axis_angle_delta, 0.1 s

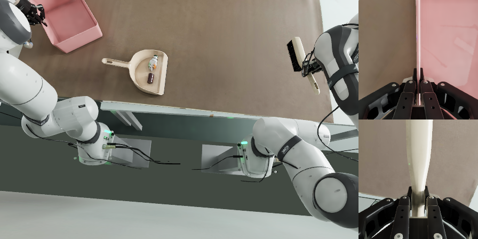R 266 -521 190, -1 0 -100, 19 -98 0, 21. L 499 698 75, 9 -13 -99, 57 -81 16, 5. Camera -163 -24 926, 25 1 -97, 8 -100 1

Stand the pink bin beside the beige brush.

right gripper: 0.0
left position: -0.1 0.0 0.4; rotation: 0.05 0.65 0.76 0.2; gripper: 0.0
